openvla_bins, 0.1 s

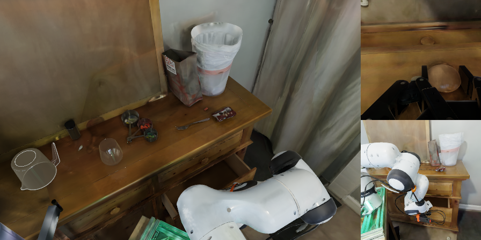R 217 453 1295, -26 37 89, -85 34 -39, 46. Camera 860, -1 -69 -73

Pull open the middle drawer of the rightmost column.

134 135 121 128 128 128 16
